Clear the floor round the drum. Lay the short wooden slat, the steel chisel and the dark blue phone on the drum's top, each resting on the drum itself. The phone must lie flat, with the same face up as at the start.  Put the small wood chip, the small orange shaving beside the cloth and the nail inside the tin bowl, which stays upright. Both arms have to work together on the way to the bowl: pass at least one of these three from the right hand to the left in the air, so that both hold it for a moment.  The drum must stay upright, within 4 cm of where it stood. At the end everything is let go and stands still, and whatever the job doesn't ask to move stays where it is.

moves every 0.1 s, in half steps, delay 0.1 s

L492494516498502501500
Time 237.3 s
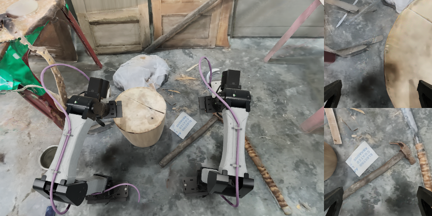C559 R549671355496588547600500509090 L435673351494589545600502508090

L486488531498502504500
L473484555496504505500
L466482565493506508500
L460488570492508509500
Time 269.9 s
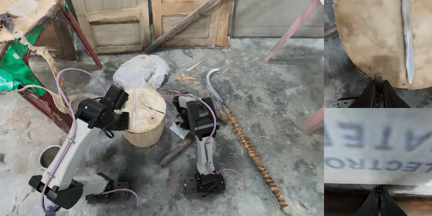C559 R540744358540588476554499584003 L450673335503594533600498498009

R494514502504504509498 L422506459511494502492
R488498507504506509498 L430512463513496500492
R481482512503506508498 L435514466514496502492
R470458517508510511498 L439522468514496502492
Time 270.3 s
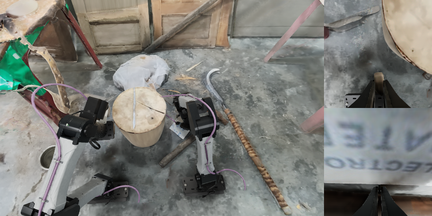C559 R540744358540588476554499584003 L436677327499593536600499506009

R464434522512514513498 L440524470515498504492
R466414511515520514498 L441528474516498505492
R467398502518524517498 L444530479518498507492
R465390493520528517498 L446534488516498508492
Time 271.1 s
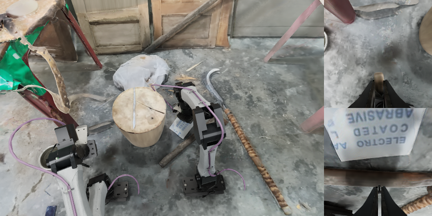C559 R532724362523596486569494572003 L413693315487590541597503525009

R464398479519528518498 L434526522511504514492
R463400480520528520498 L429522525510504513492
R462400479520528520498 L425522526507502510492
R459402475520528520498 L421522524505502506492
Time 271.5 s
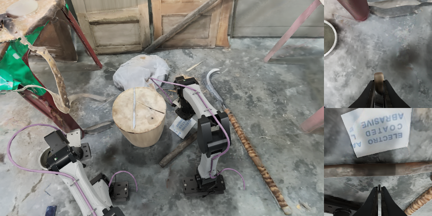C559 R527710360514599493578493563003 L403701315482590540595506530009

R458400477522528519498 L420522523505502506492
R456402475522526519498 L417518522504502505492
R455404473522526519498 L417518522504500505492
R454408472522526519498 L414516519504500505492
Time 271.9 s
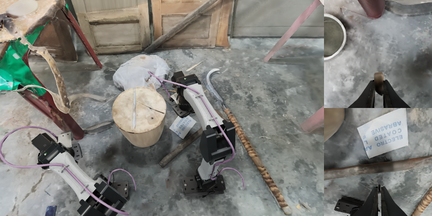C559 R521697358507600503584493553003 L390708316483592535594504534009

R451410471522526519498 L412512519505500506492
R448412471523526518498 L408510517505498506492
R446414471523526518498 L404504519505498506492
R441418471523526518498 L400498520506498508492
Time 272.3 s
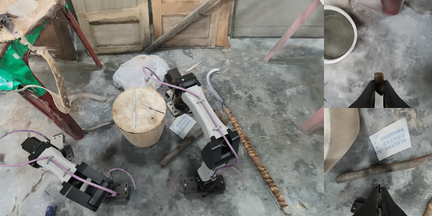C559 R513685354500599512589494545003 L379716315486594530593501538009

R441422474523528518498 L398498521506498508492
R436432478523530518498 L400502520503498508492
R435440483522530516498 L403506520503498508492
R430454490521532514498 L403510517502498506492
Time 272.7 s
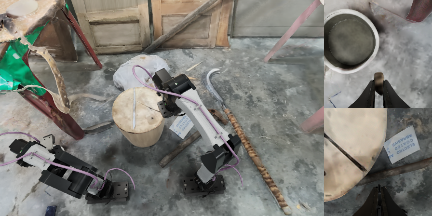C559 R502676350494598520593497538003 L365721316487595529591501541009

R425464496518532511498 L402512516502496506492
R422484503514532509498 L404520514501496504492
R419496505513532508498 L408526514498494504492
R426500505513532508498 L420534513497494502492
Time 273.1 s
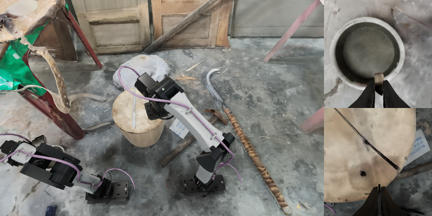C559 R489673346493596526596499529003 L352727317488596527590499543009

R430496507516530508498 L431538511496492501492
R453492510516526508498 L450524507497494502492
R464492515515528506498 L465522506498494504492
R471492514515528506498 L475518506498494504492
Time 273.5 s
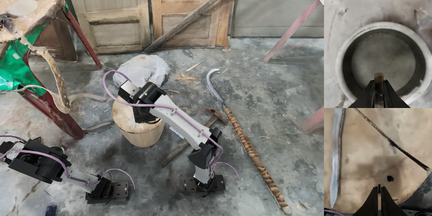C559 R479676345496596528598498519003 L345735318490597524589499545009

R472494513515526506498 L479522506500494503492
R483502510511520504498 L486526505
R491504512508516504498 L491524504
R495508514506510505498 L492522503
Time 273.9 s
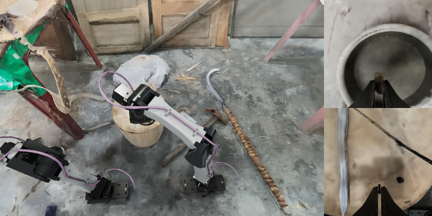C559 R476677344498595530599498511003 L343738318488597523589500546009

R495512514505508504498 L492518503
R497512512505506504498 L494518502
R494506512505506506498 L495518504
R494508512504504505498 L495520504
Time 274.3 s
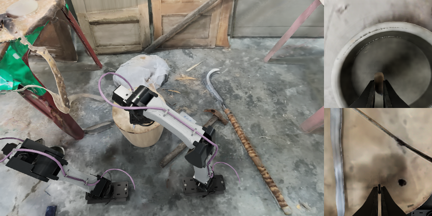C559 R476679344500596530600497509003 L343741318488597523589500546009

R493510510504504505498 L495514504
R493508510504504505498 L495508504
R493508510504504505498 L495502504
R493508510502504503498 L497502502
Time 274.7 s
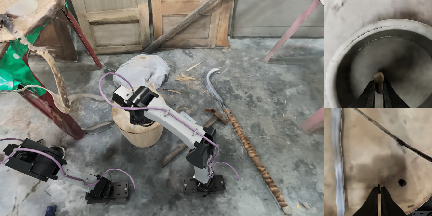C559 R476679344499595530600498509003 L343743318488596523589500546009

R493508510502504503498 L497502502
R493508510502504503498 L497502502
R493508510
R493508510 L497498502
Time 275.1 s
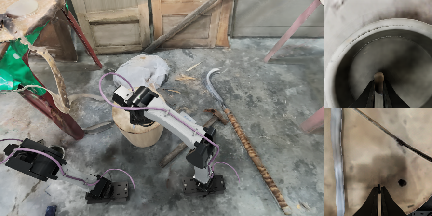C559 R476679344499595530600498509003 L343744318488597523588500547009

R493508510502504503498 L495496504
R493508510 L495496504
R493508510 L495496504
R493508510 L497496502
R493508510
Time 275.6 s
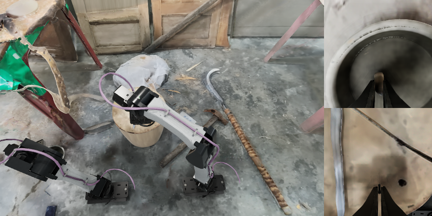C559 R476679344499595530600498509003 L342744318488597523588500547009

R493508510
R493508510
R493508510502504503514 L501498502500500500516
R493508510502504503514 L500498500500500500516
R493504510502504503511 L500496500500500500513
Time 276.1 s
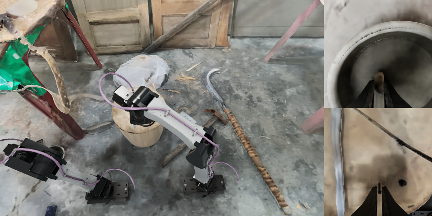C559 R476680345499595530600498509010 L342744318488597523588500547017

R494498509502504503500 L500494500
R494480509508504504500 L502478499
R493462510514504505500 L502460499
R499448526514502509500 L503436500501502502500
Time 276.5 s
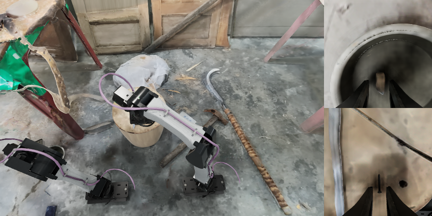C559 R475680345499595530600498508016 L341743319488597523588500547024

R511438539516498511500 L504414499504504505500
R527448557510496510500 L524402499505506506500
R538464571505496506500 L544404499508508507500
R539476576502494506500 L569420499508510504500
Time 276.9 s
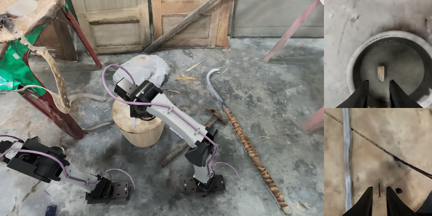C559 R477673352494593535600504506016 L341732319485596524588502547024

R532484573501490504500 L583438498507510500500
R528486571500488507500 L597454500505512496500
R525482574502486509500 L600460500506512495500
R525482574503486510509 L598462502506510498500
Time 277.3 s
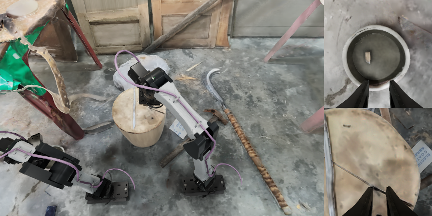C559 R484673365493594534600505505016 L352722318484595526590503544024

R525484574504486512509 L597462500507508500500
R524488572503486510511 L597464500509508498500
R522490573504486512507 L596466498509506498500
R521498574506486511510 L595468497509506498500
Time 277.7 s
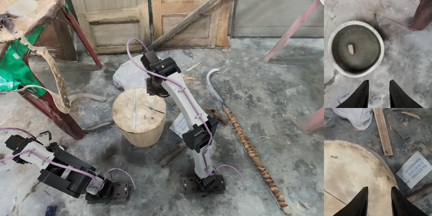C559 R490673378489594533599509507029 L365715318483594530592504540024

R521506569503486510507 L596468498508506497500
R517512570503486510510 L595468497508506497500
R514516572504484509507 L595468494508506497500
R512530566503484508510 L596472491508506497500
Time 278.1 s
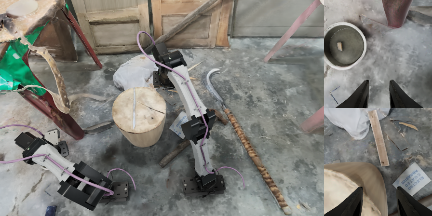C559 R496678391485594532599512510043 L379707319481592535593506535024

R508536561502484506506 L596472491506506495500
R501542559502484506509 L594474490506506495500
R496546558502484506507 L593476488505504494500
R491552552501484504510 L591474485505504494500
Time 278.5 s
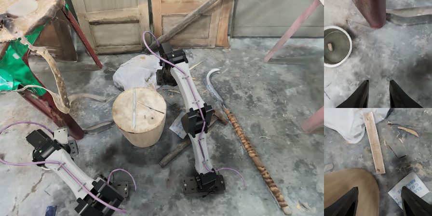C559 R499687398484595527598513513053 L391701319482590540595506531024

R489552548502486503507 L587472483504504495500
R483554545503486500507 L582468483502502493500
R481556542503486500500 L579460486504502495500
R476562535502486499500 L574456489502502493500
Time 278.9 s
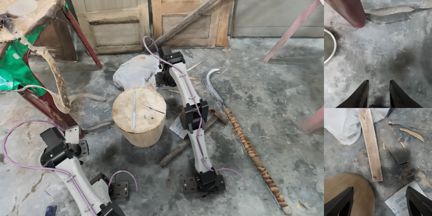C559 R498699404484596522598512518064 L405696318487589543597503524024

R471562532502486499500 L570454490501500492500
R466564525500486497500 L564452495498498491500
R466570521499486496500 L560454500498498491500
R459572515501486494500 L556456508497496492500
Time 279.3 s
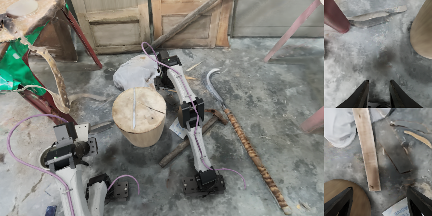C559 R496711408485597518597511522065 L419687319494588547599499514024

R457568512501486494500 L552458516495494494500
R460558510502488493500 L550458523496490495500
R466556511502488493500 L548460527496490495500
R474542509504490495500 L549464529498490497500
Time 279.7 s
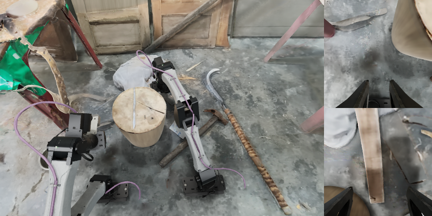C559 R491723409487598514596509526065 L430679323501590545600495507024

R480530510505492496500 L550464530499490498500
R486516508506494498500 L553468531498490501500
R488510507504496499500 L554470532498492501500
R491504504 L553476535500490503500
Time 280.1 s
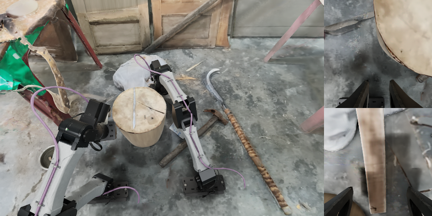C559 R489728410488598514596507528065 L442674329503591541600494506024

R491496504 L553478535500492503500
R491496504 L556482538498492504500
R490496503 L555486541498494504500
R490496503 L555494541496494505500
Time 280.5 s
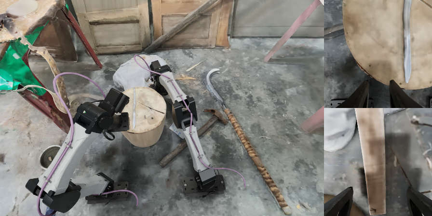C559 R489729410488598514596507529065 L453671336502592538600495505024

R492496503 L555496541496496505500
R495498504 L553500538496496505500
R501498504 L545502534498496507500
R502498503 L531504524499496506500
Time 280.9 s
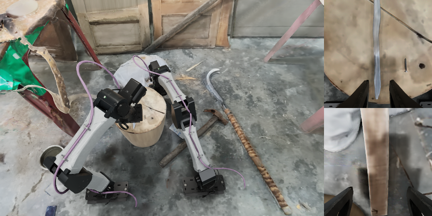C559 R487729410488598515595507530065 L465671343502594535600496505024

L522502519499496506500
L515500514
L514500512
L512502509
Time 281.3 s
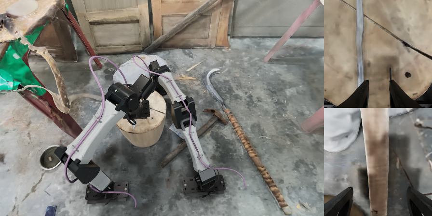C559 R487729410488598515595507530065 L471672347501594534600497506024

L505502506501500504500
L503502508
L506502508
L509502508
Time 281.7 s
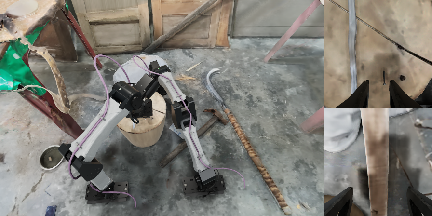C559 R487729410488598515595507530065 L473672348501594533600497506024

L509502508
L502502506
L498500504
L496500501
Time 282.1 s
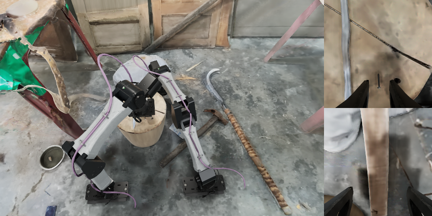C559 R487729410488598515595507530065 L475673349501594533600497505024

L494498502
L494500502
L494500502
L496500501
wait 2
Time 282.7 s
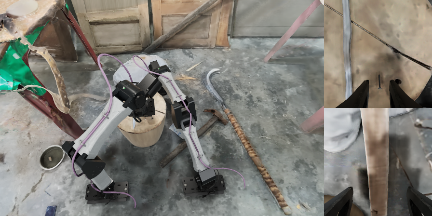C559 R487729410488598515595507530065 L474672349500594534600498506024

hold
hold
R492512503502496506500
R486526505503494510500
